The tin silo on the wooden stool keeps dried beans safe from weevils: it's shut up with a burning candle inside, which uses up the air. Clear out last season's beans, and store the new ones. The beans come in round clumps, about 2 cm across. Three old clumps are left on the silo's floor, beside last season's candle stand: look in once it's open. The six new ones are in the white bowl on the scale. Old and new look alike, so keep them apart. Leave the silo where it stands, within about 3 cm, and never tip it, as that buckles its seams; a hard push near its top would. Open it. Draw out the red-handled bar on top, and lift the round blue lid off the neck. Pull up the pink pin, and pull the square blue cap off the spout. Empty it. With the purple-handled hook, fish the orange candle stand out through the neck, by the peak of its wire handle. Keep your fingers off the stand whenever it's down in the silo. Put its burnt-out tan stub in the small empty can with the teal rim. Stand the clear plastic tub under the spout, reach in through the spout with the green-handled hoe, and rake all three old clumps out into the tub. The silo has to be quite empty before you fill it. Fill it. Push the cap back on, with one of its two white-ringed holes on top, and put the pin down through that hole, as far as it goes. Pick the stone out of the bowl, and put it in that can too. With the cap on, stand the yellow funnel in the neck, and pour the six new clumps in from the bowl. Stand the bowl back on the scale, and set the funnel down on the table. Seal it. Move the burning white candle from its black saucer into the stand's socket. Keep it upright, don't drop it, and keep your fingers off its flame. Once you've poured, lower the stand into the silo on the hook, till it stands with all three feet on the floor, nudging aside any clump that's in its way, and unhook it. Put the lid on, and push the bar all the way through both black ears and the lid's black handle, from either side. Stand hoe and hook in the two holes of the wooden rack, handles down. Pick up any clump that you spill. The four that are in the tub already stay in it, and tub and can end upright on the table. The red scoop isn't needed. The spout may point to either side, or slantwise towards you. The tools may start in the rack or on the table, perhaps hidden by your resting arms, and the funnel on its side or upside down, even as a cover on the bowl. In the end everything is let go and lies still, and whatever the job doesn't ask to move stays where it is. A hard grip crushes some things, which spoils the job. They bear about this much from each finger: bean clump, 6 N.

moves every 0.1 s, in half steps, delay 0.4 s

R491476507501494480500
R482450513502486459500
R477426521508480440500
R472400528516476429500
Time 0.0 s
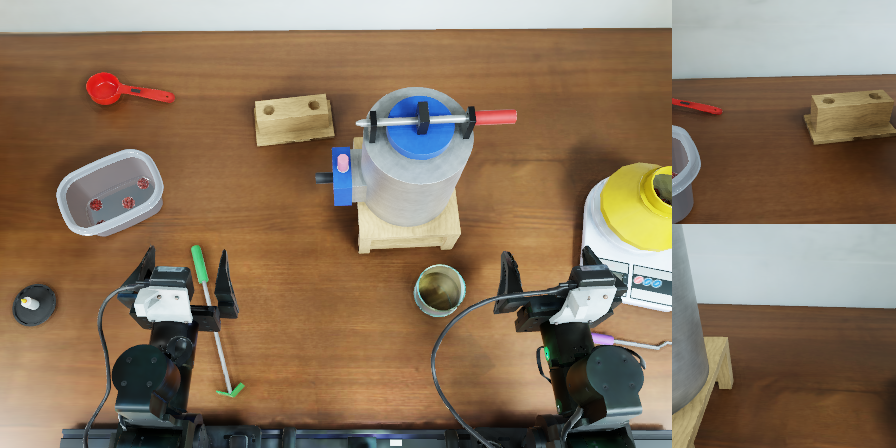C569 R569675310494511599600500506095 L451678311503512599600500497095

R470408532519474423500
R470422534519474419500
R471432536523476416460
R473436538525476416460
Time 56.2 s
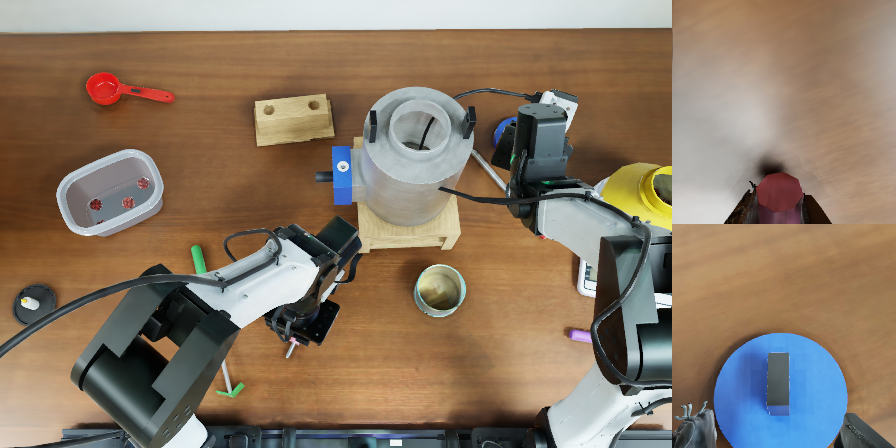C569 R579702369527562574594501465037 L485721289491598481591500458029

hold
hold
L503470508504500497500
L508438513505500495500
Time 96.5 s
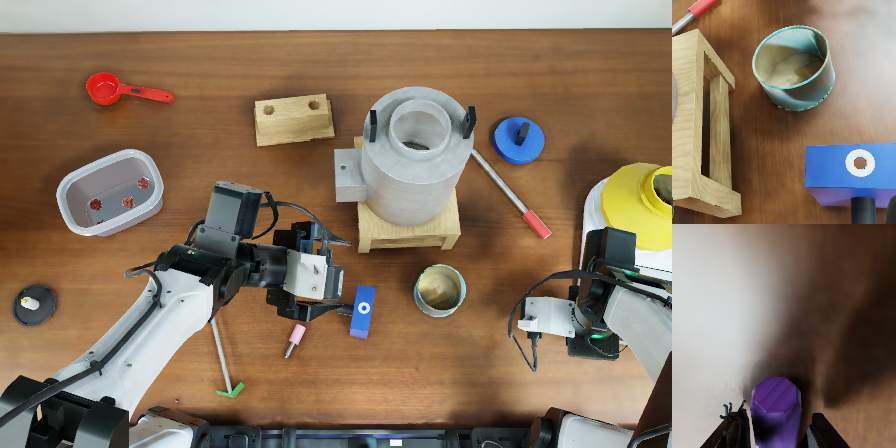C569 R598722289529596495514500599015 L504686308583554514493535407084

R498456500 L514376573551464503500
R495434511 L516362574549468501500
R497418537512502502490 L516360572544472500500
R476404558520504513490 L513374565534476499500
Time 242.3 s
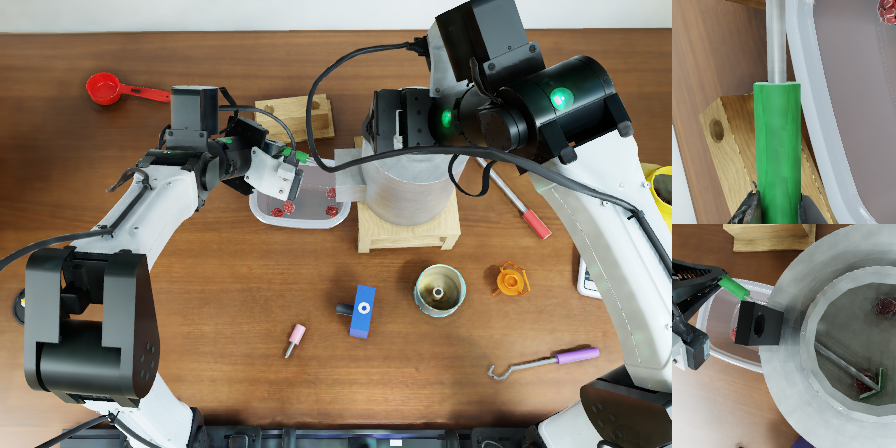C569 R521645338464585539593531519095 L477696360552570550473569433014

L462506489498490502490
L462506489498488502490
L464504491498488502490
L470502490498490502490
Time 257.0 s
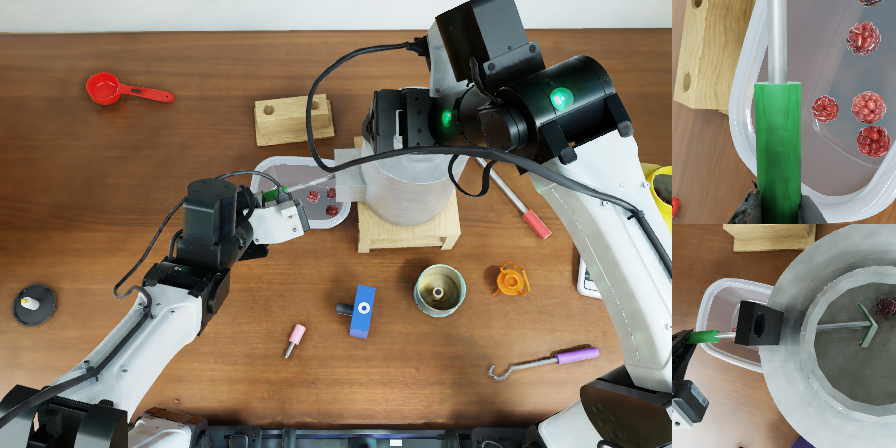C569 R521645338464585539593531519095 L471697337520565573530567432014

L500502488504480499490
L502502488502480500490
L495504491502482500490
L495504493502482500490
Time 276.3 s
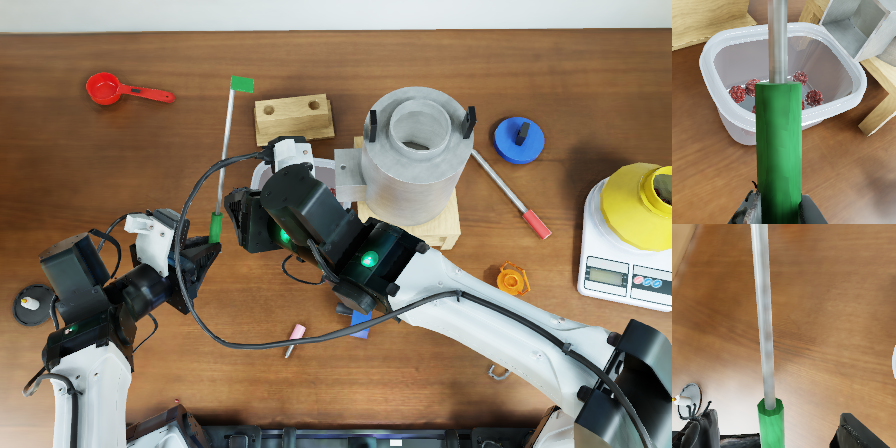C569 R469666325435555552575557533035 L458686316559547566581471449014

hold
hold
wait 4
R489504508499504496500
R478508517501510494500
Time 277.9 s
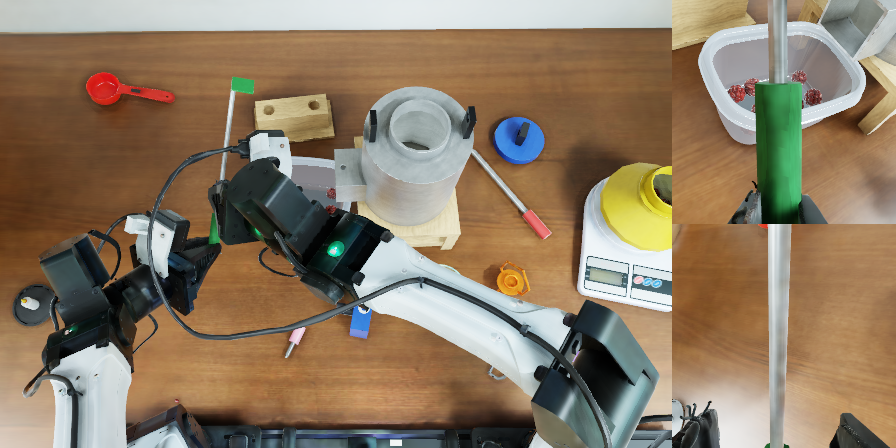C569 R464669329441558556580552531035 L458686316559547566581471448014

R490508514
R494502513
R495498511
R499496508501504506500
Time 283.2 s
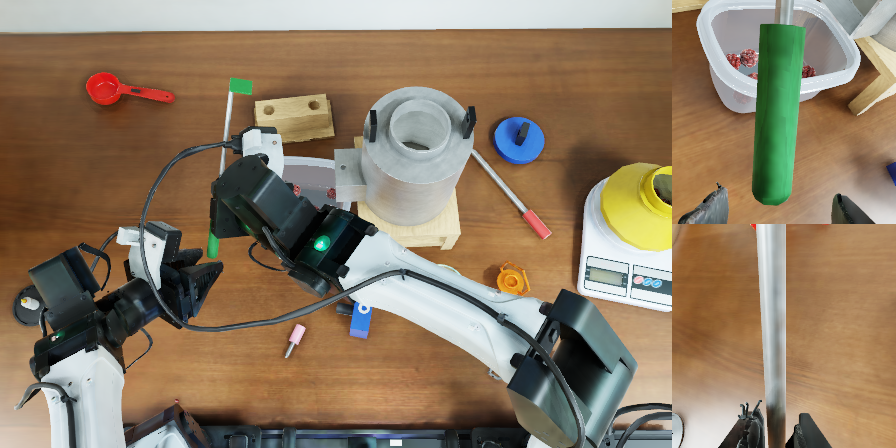C569 R461671331441557557580553529006 L456686310559550564581465453042

L482470503515506506500
L482472501513504504500
L482472501513504506500
L484476504513504506500
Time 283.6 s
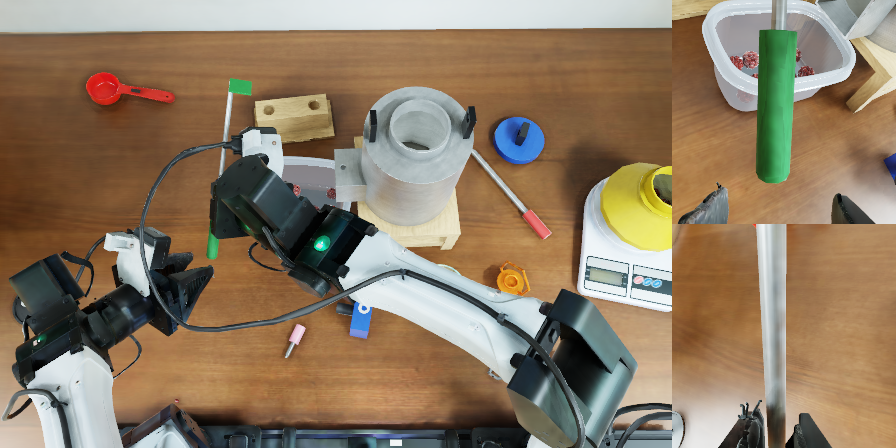C569 R461671331441557556580553529006 L454684308559549564581467451042

L487480508513504506500
L489482510511502505500
L491482509508502503500
L491482509508500503500
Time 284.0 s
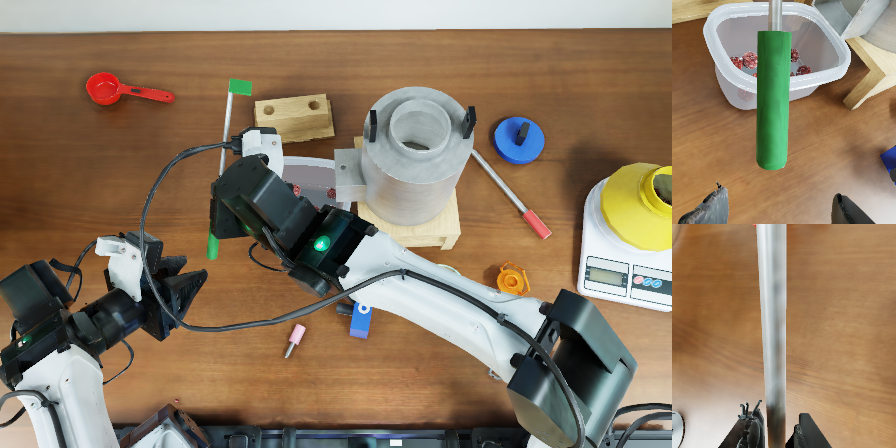C569 R461671331441558556580553529006 L452682306559549564581467450042

L491482511508500503500
L491484509508500503500
L491484509508500503500
L491482509508500503500
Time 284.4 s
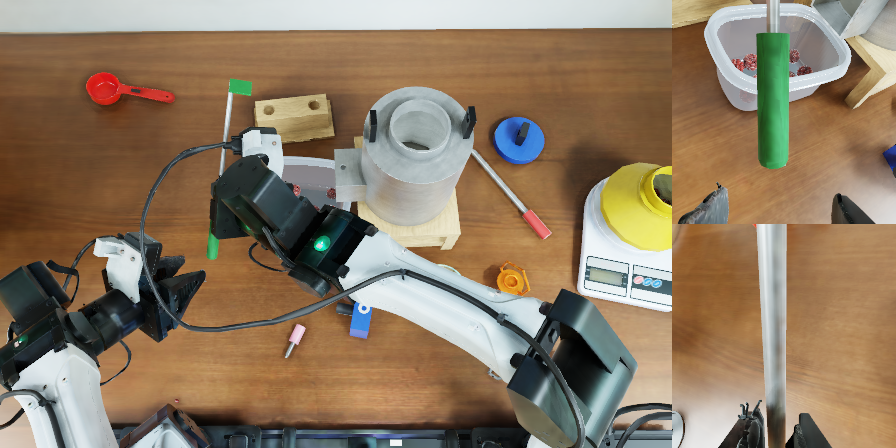C569 R461671331441558556580553529006 L452682306559549564580469449042

L491482509508500503500
L491484509508500503500
L491484509508500503500
L491484509508500503500
L491484509508500503500
L491484509508500503500
L493484509506500503500
L495488507
L497494505
L498496502
L498496502
L498496502
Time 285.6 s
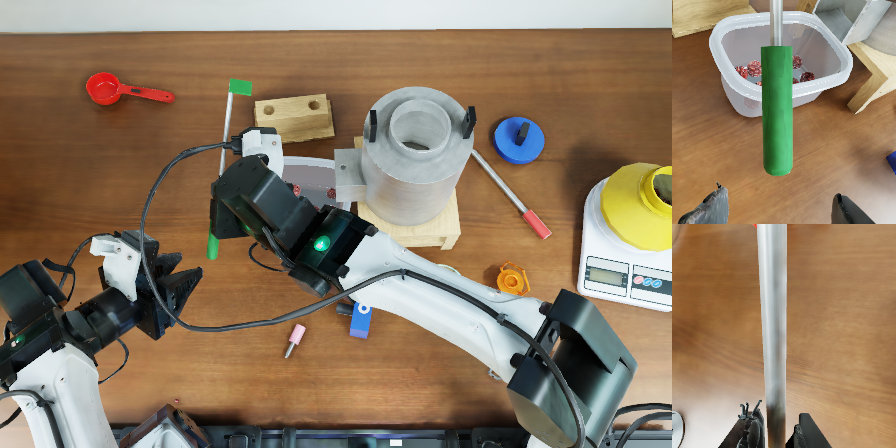C569 R461671331441558556580553529006 L451681307559548565581471449042

L498496502
L498498502
L498498502
hold
R508490531509506493495
R515478563518512487495
R522460600529518480495 L491500540497500496500
R528438627537522479495 L484502575495498493500
R532424639545524476495 L486512603484494484500
R532426639547524473495 L489524611473490478500
R533438637548524469495 L486532617466484476500
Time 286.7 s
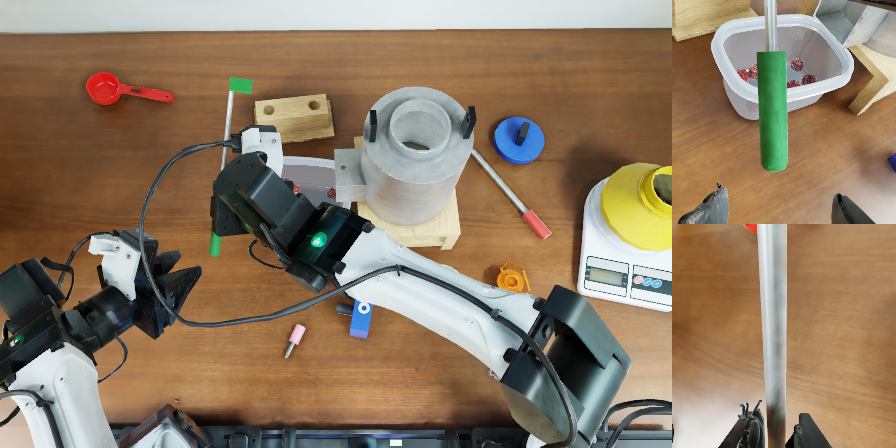C569 R462672336445559560583548529006 L450680309557547567582475448042

R533450637548526467495 L484536619464482477500
R536468638552528464495 L482538620462480477500
R536482638554530464495 L483540622465480479500
R534520616552530464495 L481540624467480482500
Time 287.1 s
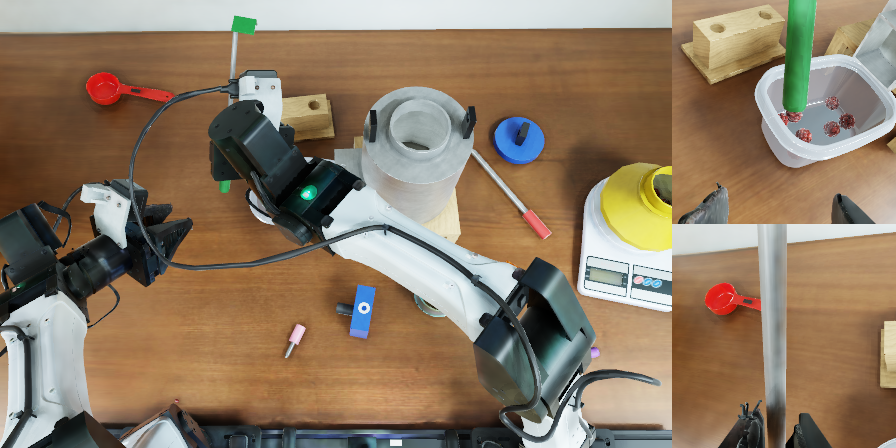C569 R464664357458550576590534528006 L446681330560544567580470448042

R534550596550530465495 L483540624468482484500
R529568563536526469495 L485536607472484486500
R527582537524522468495 L489534592476486489500
R527558518511516476495 L499528553481488493500
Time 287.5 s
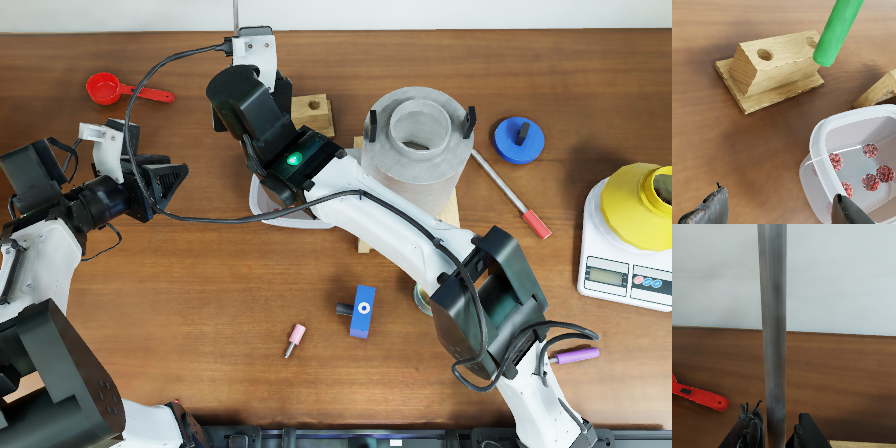C569 R466664378473530591596516523006 L442685351560547565580456458042

R524532511503512481495 L505524523483492494500
R519506507503508490495 L511522505486494498500
R515494508503506494495 L508520503488496500500
R513496506503506495495 L510522501490498499500
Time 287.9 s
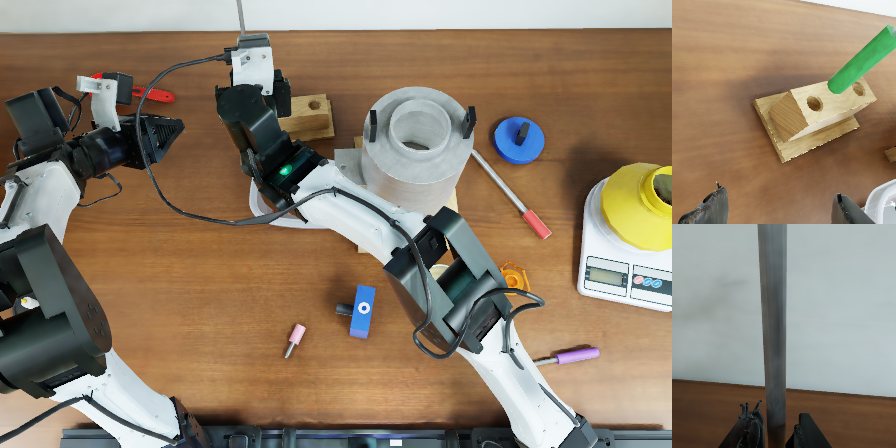C569 R468675385484516597599503516006 L438688367559549565579449467042

R513498506501506496495 L510522501490498499500
R515498506501506496495 L510522501490498499500
R513498506501506496495 L510522501490498499500
R513500506501506496495 L510522501490498499500
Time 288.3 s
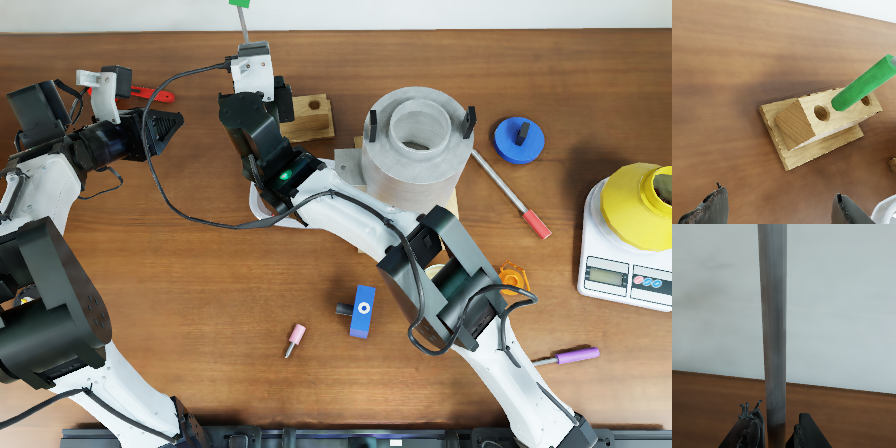C569 R468676385485516598599500515006 L438687368558549565579447469042

R513498506501506496495 L510522501490498499500
R513500506501506496495 L510522501490498499500
R513500506501506496495 L510518501492498499500
R511498507501504496495 L506512499
R511498507501504496495 L502506500
R511500507 L500504498
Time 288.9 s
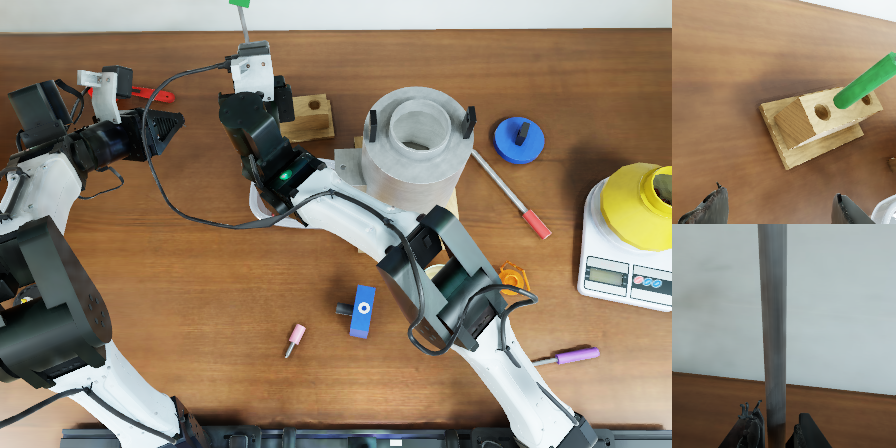C569 R468675385485516598599500515006 L438689368558550564579447470042

R511500507 L500504498
R511498507 L502504498
R511500507
R511498507 L502504498
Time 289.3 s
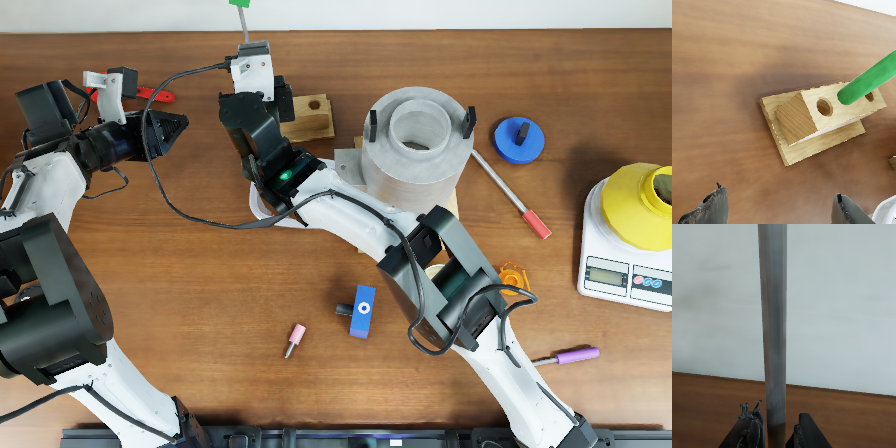C569 R468675385486516598599499515006 L439690368558551563579446471042

R511498507 L500504498
R511500507
R511500507 L502504498
R511500507
R511500507
R511498507
R511506507
R511514505
R511520505502504500495
R509528505
R509532505
R509534505501504496495
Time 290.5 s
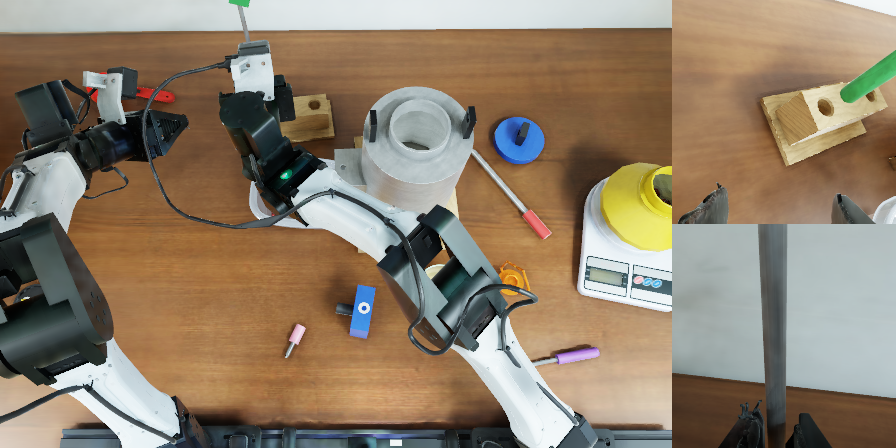C569 R469675386486514598599499514006 L439690368558552563579446472042

R509528505
R508524503
R508518503
R506510503
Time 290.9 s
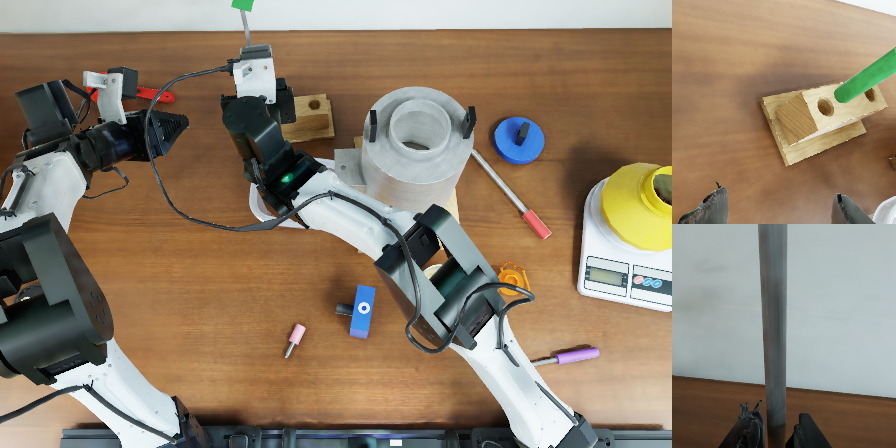C569 R469677386486513598599500514006 L439690368558552563579446472042

R506510503
R506510503
R506510503
R506510503
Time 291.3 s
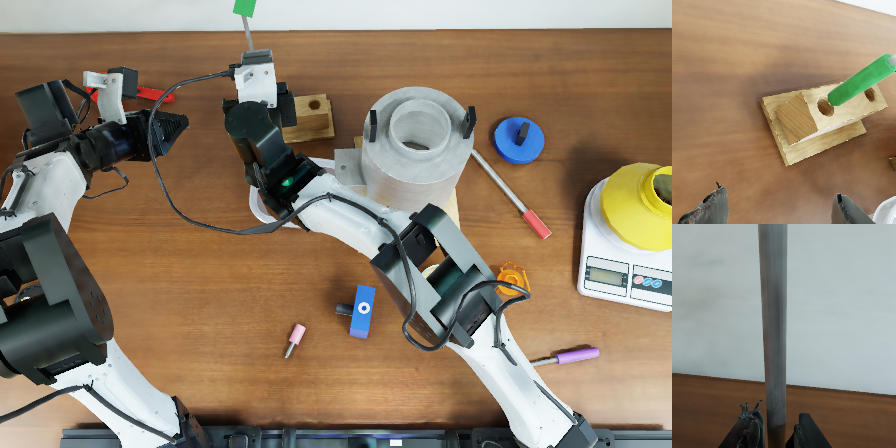C569 R469679386487512598599499513006 L439690368558552563579446472042

R506510503
R506510503
R505508503
R502504502
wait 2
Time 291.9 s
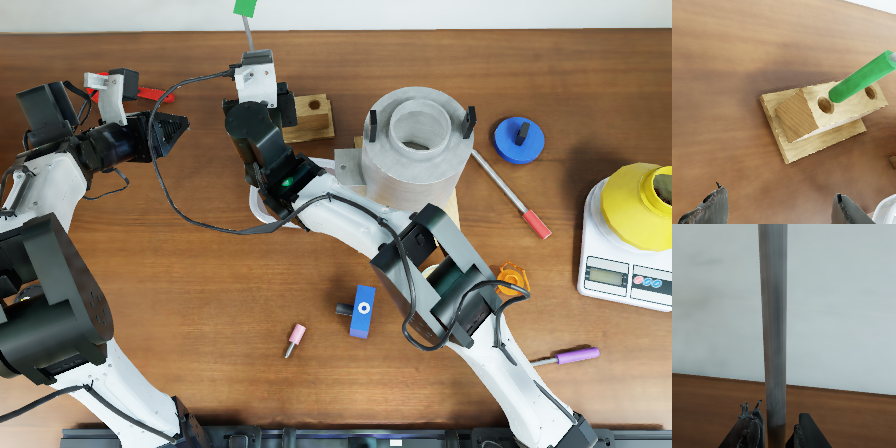C569 R470679386488513598599499513006 L439690368558552563579446472042

hold
R500504500
R500510498498498498495
R500514498
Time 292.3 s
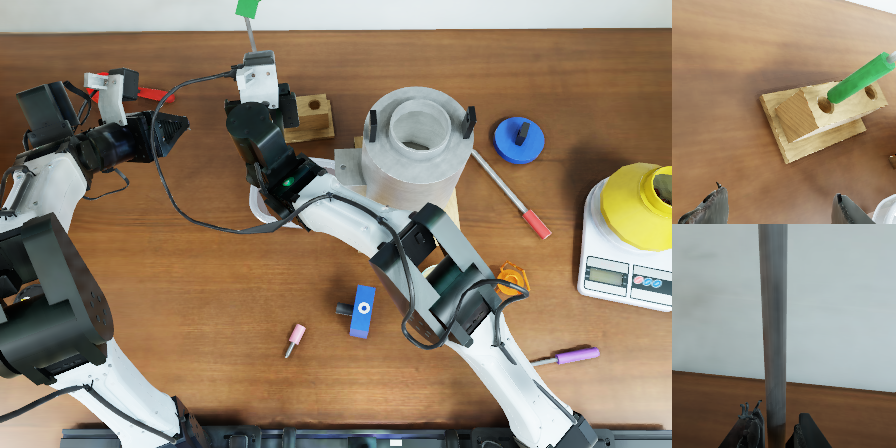C569 R470680386488513598599498512006 L439690368558552563579446472042

R498516498
R498518500496498499495
R498518500
R498518500
R498520498496498499495
R498518498
R498522498
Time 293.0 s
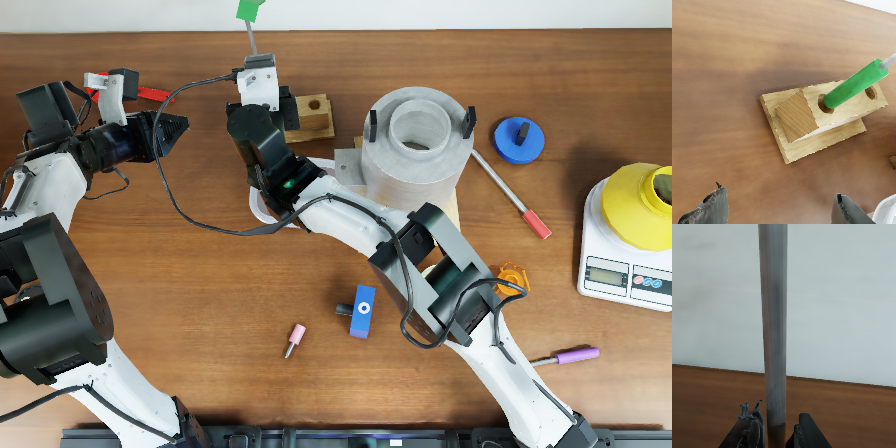C569 R470683386488514598599497512006 L439690368558552563579446472042

R498530498496498499495
R498532498494498497495
R498536498494500497495
R500538498494500497495
R500536498494500497495
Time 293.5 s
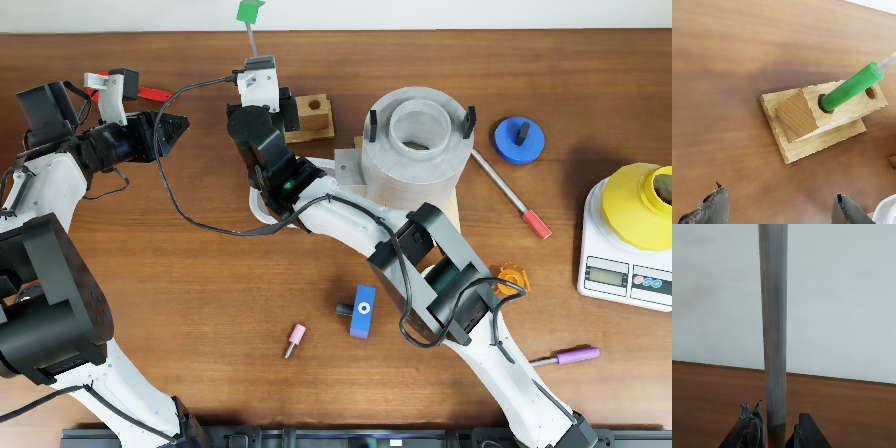C569 R470683386488514598599497512006 L439690368558552563579446472042

R500532498
R502528498
R502528498
R501534496
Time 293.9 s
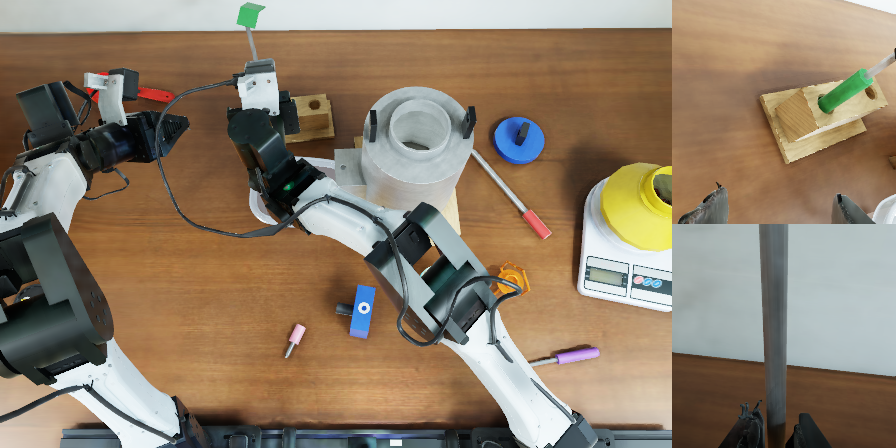C569 R470687386488516598599496513006 L439690368558552563579446472042

R501534496
R501532496
R501534496
R501534496
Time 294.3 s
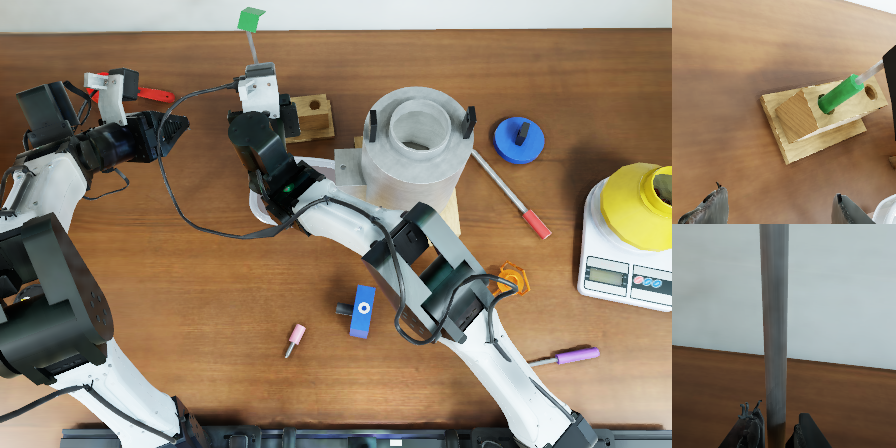C569 R470689386488516598599496513006 L439690368558552563579446472042

R501532496
R501530496
R501526496
R501526496
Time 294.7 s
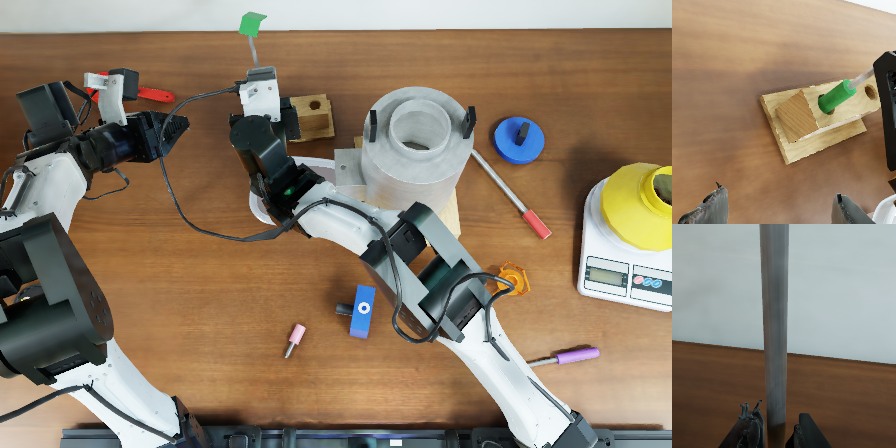C569 R470691386488516598599496513006 L439690368558552563579446472042

R501526496
R501526496
R501524496
R501524496
R501524496
R501524496
R501524496
R501522496
R502522498
R502520498
R499520496
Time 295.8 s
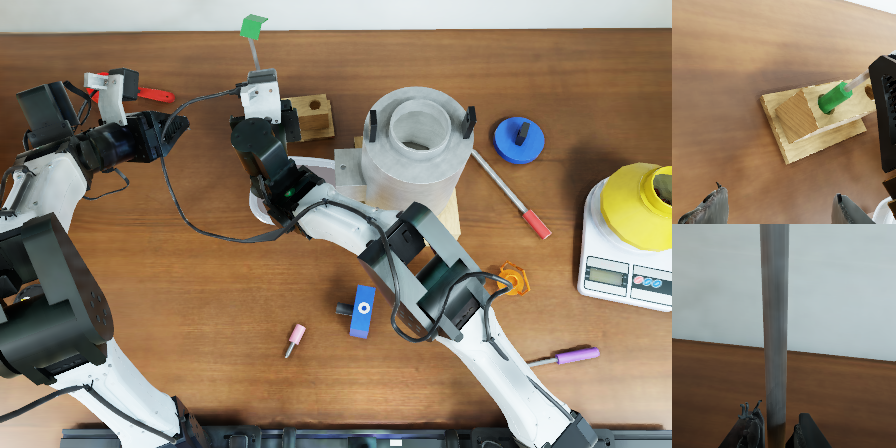C569 R470692386488516598599497513006 L439690368558552563579446472042

R499518496
R500518498
R500518498
R499518496
R500518498
R500518498
R500518498
R500518498
R499518496
R500518498
R500518498
R500516498497500496529
R500516498497500496529
R500512498498500498519
R496478501
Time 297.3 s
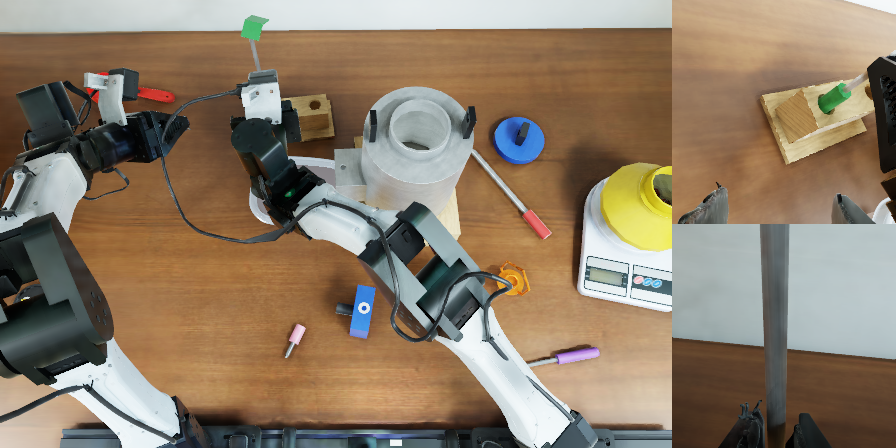C569 R470692386488516598599497513006 L439690368558552563579446472042

R494452503507500507500
R492448503509498507500
R492448503507498507500
R492448503507498509500
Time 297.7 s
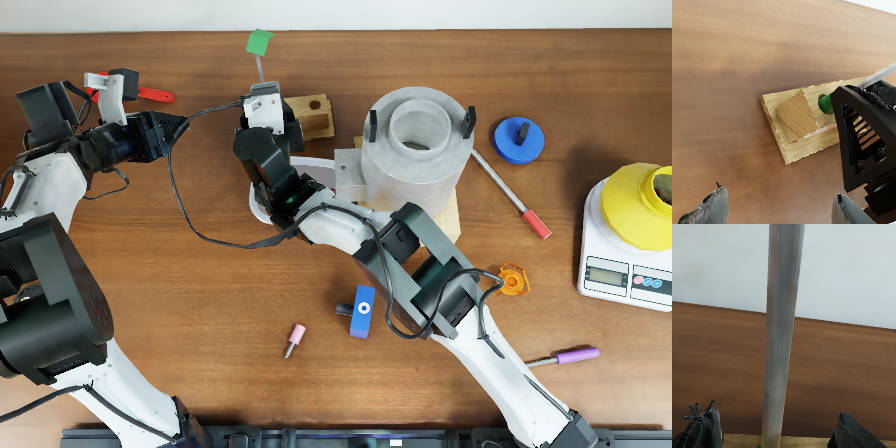C569 R471701385489521597599493513033 L439690368558552563579446472042

R494440475509498509500
R498434446509498509500
R487414439498502502500
R466390444489504495500
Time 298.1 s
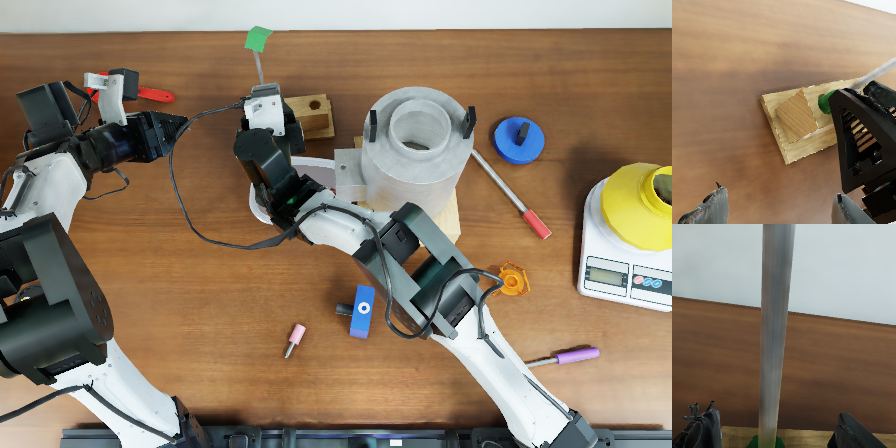C569 R471701385489522597599492512033 L439690368558552563579446472042

R453344440484506498500
R449294440485510506500
R468254432493512519500
R488228427504514532500
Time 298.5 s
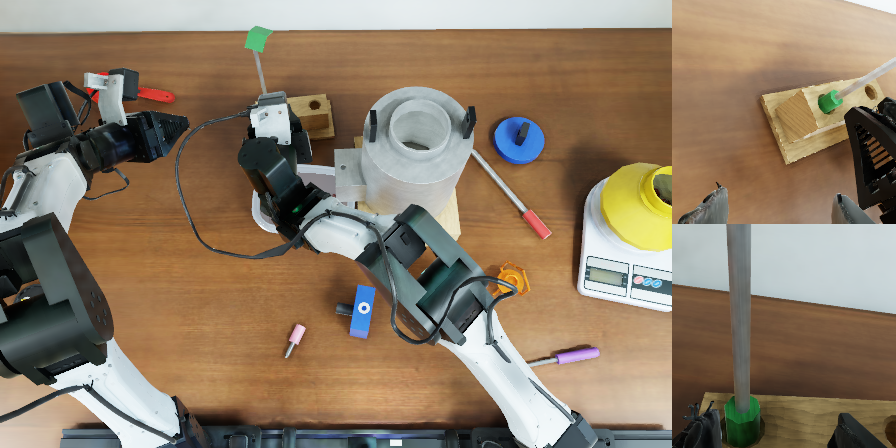C569 R475703378494530595598485511033 L439690368558552563579446472042

R517240419507516535500 L512498468507514507500
R532268413507514533500 L523498434514526514500
R548302410506514531500 L547490403523540521500
R562328407504512530500 L560470395534550526500
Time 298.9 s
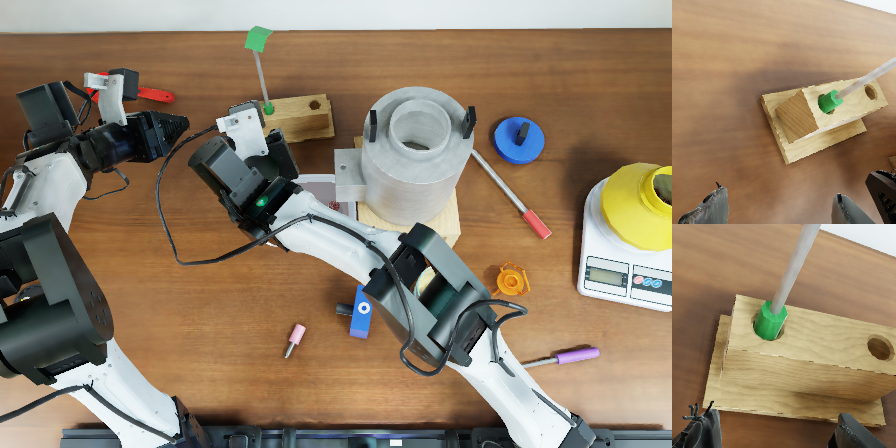C569 R473694364505552585594470513033 L439690368558552563579446472042

R581360404502510526500 L572464395538556525500
R592380406499510524500 L583472398540560523500
R600398409497508523500 L593484400539564519540
R601412413497506525500 L593492400536564515540
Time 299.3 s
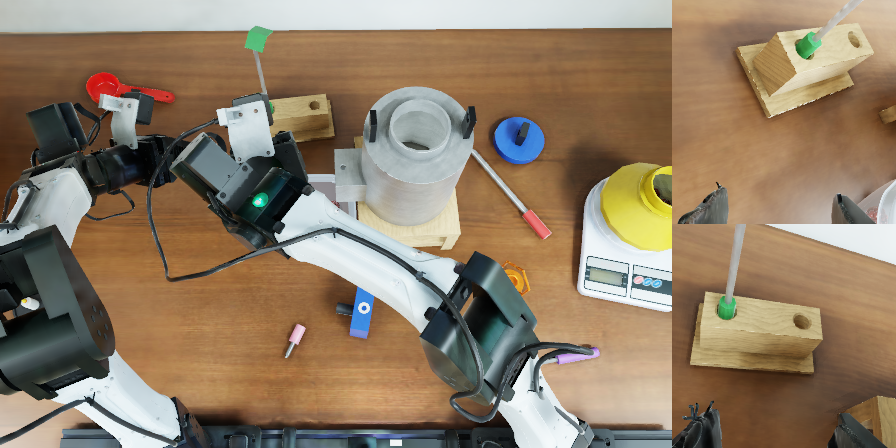C569 R482673349510558581596472508033 L445693354563555555577450461042

R603432417496504527500 L594498404538564513525
R608448420494504527500 L596502406540564511507
R611468426492502527500 L596510408539566507500
R612482432490502528500 L596518408537568503500
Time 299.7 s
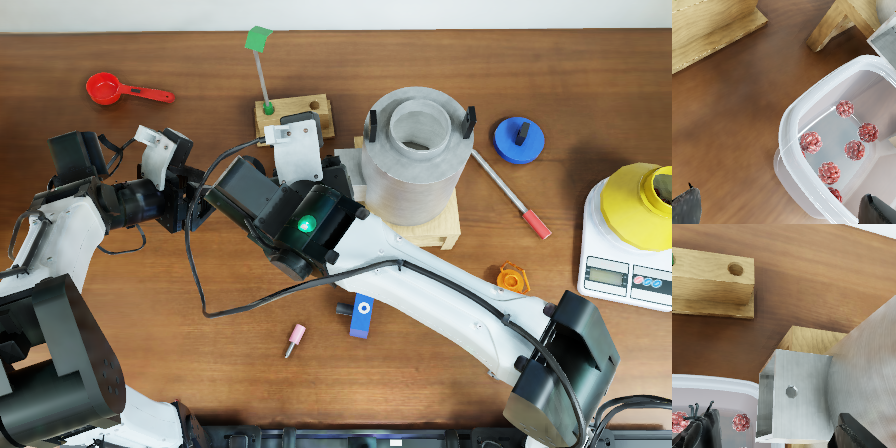C569 R500666334515563576596472505033 L460692336573556540565463434081

R610498438490500530500 L595528412536568499500
R605510441490496532500 L597532414536568497500
R597522446493490533500 L594540418533566493500
R590530449495484533500 L592548422529564490500
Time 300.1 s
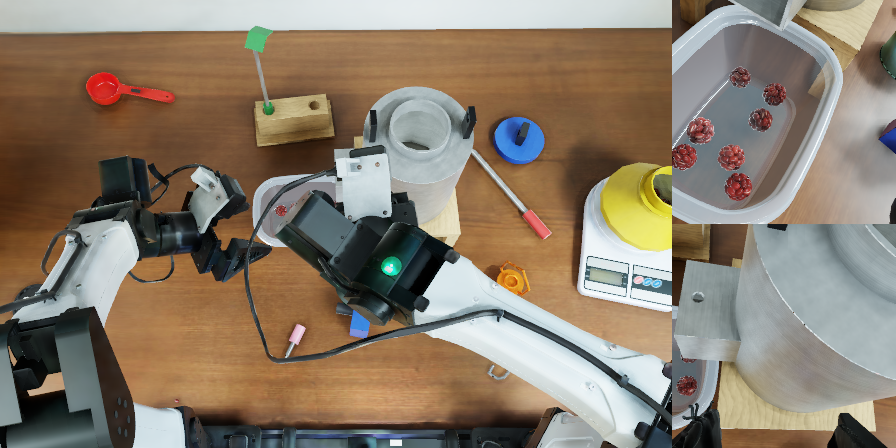C569 R520667321514569571597476505033 L476695320581555522540477411087

R584532462509470535500 L579552430521556489500
R577530475523456537500 L568550438515548490500
R553500491536448523500 L539528462511530490500
R522472501546442508500 L517510479505516493500
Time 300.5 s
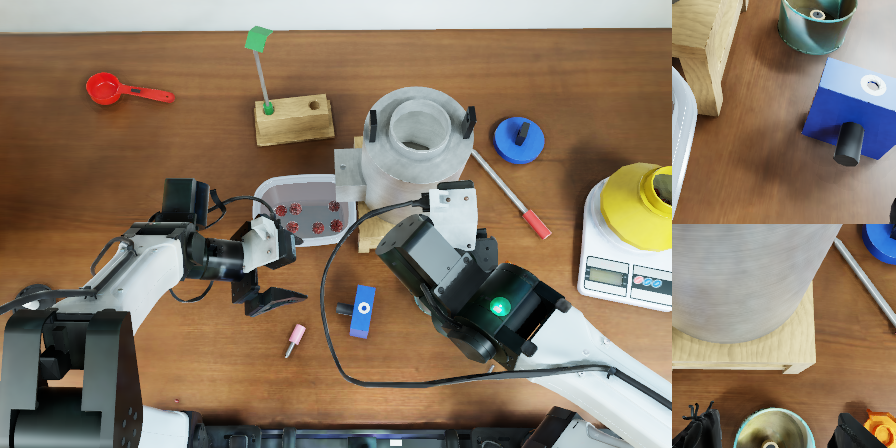C569 R541676312508576565599487502033 L492702307585553500504492400087

R487458506536448501500 L505498491503506494500
R475464497524460499500 L505498495501504494500
R469460498518472501500 L505498493499504494500
R478460501517482504500 L503498494499502494500
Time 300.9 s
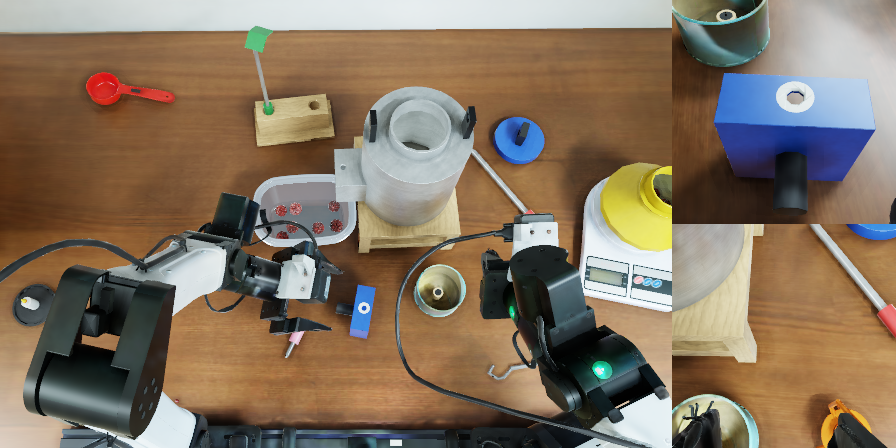C569 R557682312491566574599502511033 L500709300584552486485498401087

R484458504517488506500 L503498494499502494500
R486458504517490506500 L503498494497502494500
R486456504517492506500 L503496495497502494500
R488456504517492506500 L503496495499502494500
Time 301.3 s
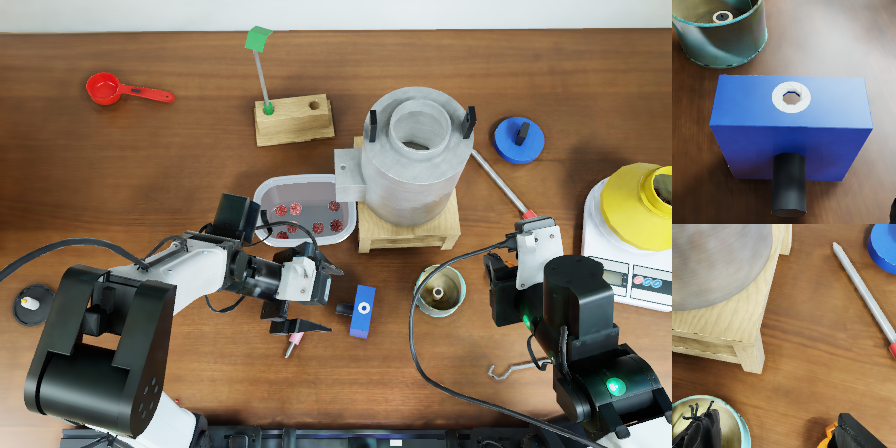C569 R556683311483564575597498523033 L500709300584552486484499401087

R489456506517494508500 L503496495499502494500
R489456506517492508500 L503496495497502494500
R489456506517494506500 L503496495497502494500
R489456506517494506500 L503496495499502494500
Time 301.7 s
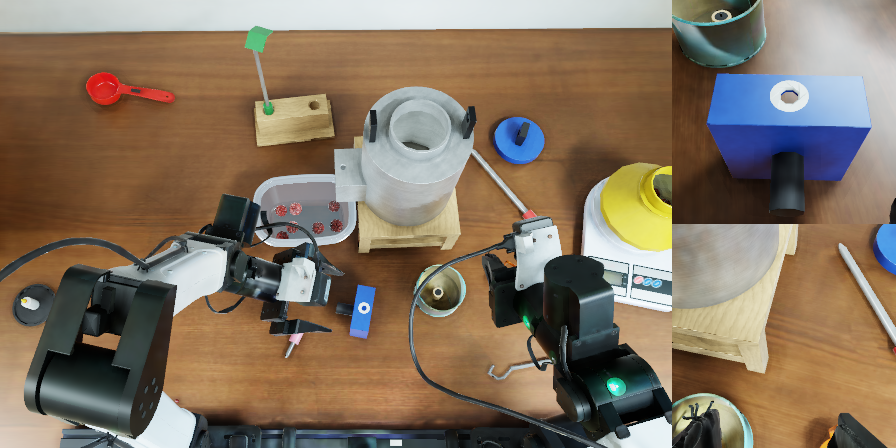C569 R556683311482564574597498524033 L500709300584552486484499401087

R489456506517494506500 L503496495499502494500
R488456504517494506500 L503496495497502494500
R488456504517492506500 L503496495497502494500
R489456506517494506500 L503496495499502494500
R488456504517494506500 L503496495499502494500
R489456506517494506500 L503496495497502494500
R489456506517494506500 L503496495497502494500
R488456504517494506500 L503496495499502494500
R488456504517494506500 L503496495499502494500
R488456504517494506500 L503496495497502494500
R489456506517494508500 L503496495497502494500
R489456506517494508500 L503496495499502494500
R489464506515494506500 L503496495499502494500
R488466504513494504500 L503496495497502494500
R490468503513494504500 L503496495497502494500
R490468503513494504500 L503496495499502494500
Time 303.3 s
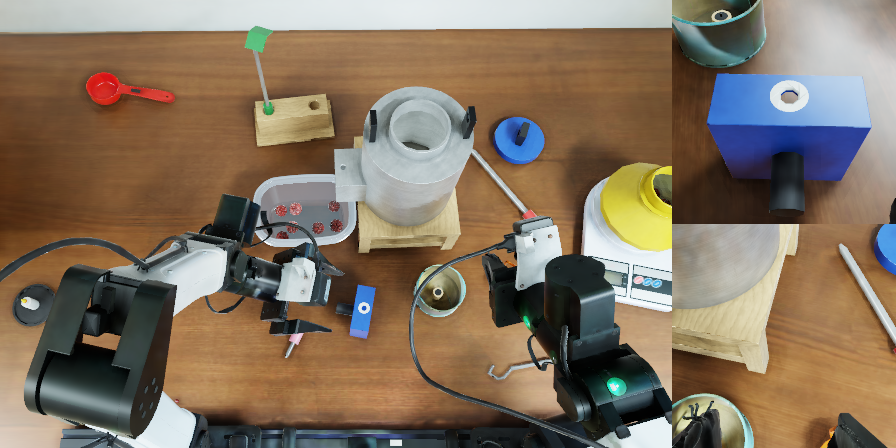C569 R556682311482564575597499525033 L500709300584552486484499401087

R490468503513494504500 L503496495499502494500
R490470503513494504500 L519504493499504494500
R490470503513494504500 L533512489499504494500
R490470503513494504500 L540518482493504495500
R490472501511494505500 L533522479486500498500
R492472501510494503500 L526520482484500498500
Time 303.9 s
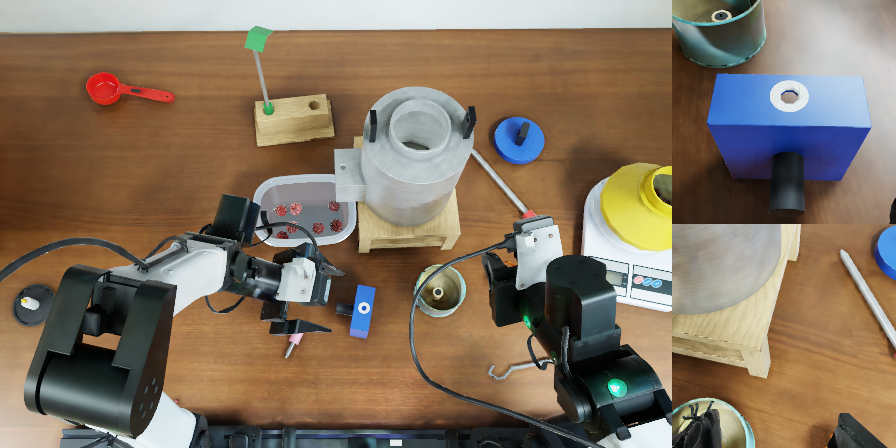C569 R556682311481563575597499525033 L500709300584552487484502401087

R492476501508496503500 L514514486484498500500
R494478503508496503500 L512514488488498500500
R494480503508496503500 L513512490492498499500
R494480503506496503500 L514514488490500499500
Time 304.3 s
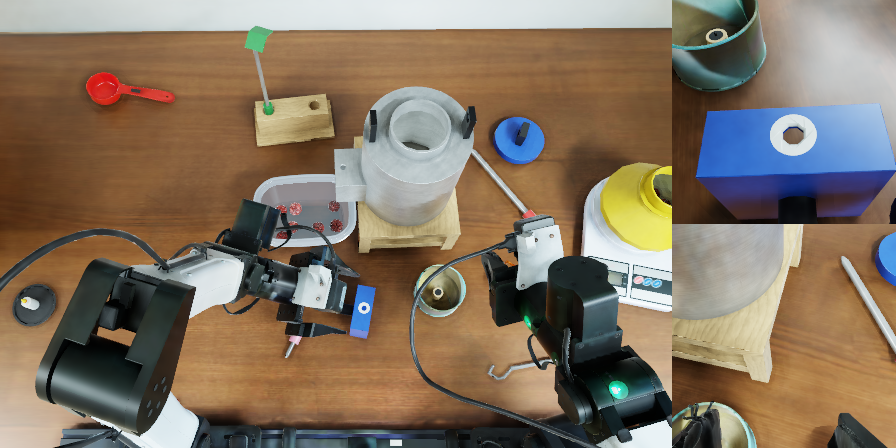C569 R555681311480561577597499526033 L507712299585551486481505402087

R494480501506498501500 L512516488488500502500
R496480503506498501500 L513516490490500501500
R496480503506498503500 L511514492492500501500
R496480503506498503500 L507512491492498501500
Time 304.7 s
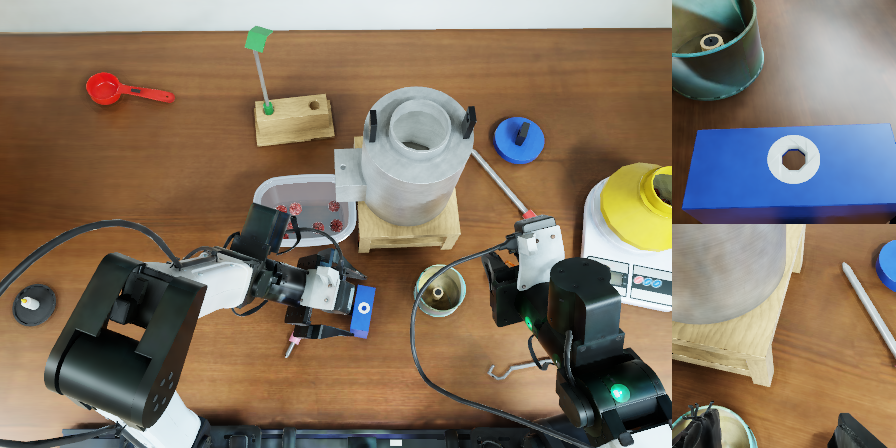C569 R555680311480560577597499526033 L509713298585550485481504402087

R496480501506498503500 L501510492492498501500
R496480503506498501500 L499510492492498501500
R496480503506498501500 L499508494494500501500
R496480503506498503500 L499508494494500501500
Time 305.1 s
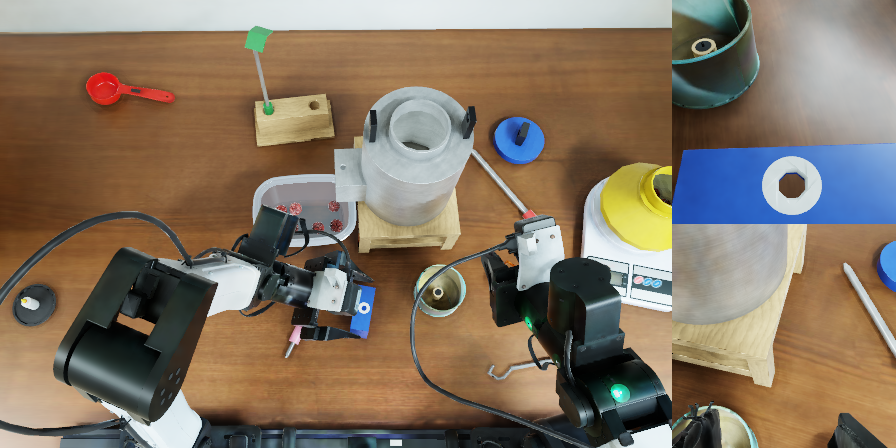C569 R555680311480560577596499526033 L511714298585550485480503402087

R496480503506498503500 L499508494
R496480503506498501500 L499508494
R496480503506498501500 L499508494
R496480503506498503500 L499508494
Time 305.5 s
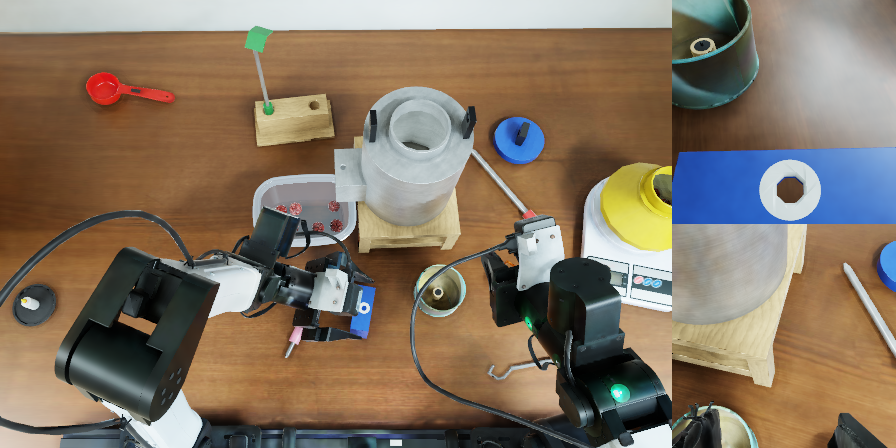C569 R555680311480560577596499526033 L511714298585550485481502402087

R496480503506498503500 L499504496
R496480503506498501500
R496480503506498501500
R496480503506498503500
R496480503506498503500
R496480503506498501500
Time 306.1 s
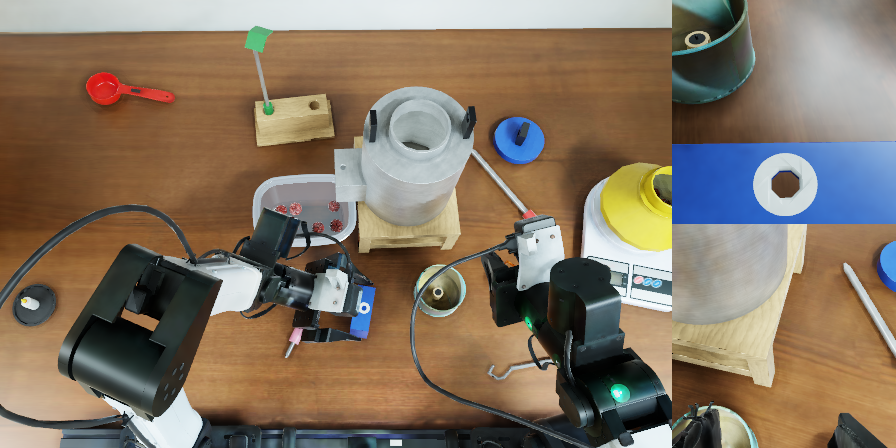C569 R555680311480560577596499526033 L511715297585550484481501402087

R496480503506498501500
R496480503508498503500
R496480503506498503500
R496480501506498501500
R496480503506498501500
R496480503506498503500
R496480503506498503500
R496480501506498501500
R496480501506498501500
R496480503506498503500
R496480503506498503500 L500500500500500500460
R496480503506498501500 L500500500500500500460
